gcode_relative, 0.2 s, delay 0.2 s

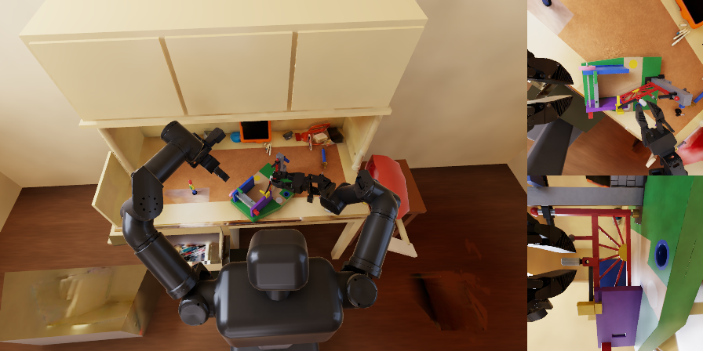R 549 -35 148, 39 90 -19, -92 40 1, 25. L 491 177 266, -1 -42 -91, -73 -61 30, 16. Camera -165 36 1249, 55 -2 -83, -5 -100 -1

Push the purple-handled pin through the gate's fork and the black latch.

T1 G91 G1 X-6.7 Y-17.5 Z3.8 A0.0 B0.0 C0.0 S25.1
T2 G91 G1 X0.0 Y0.0 Z0.0 A0.0 B0.0 C0.0 S17.4
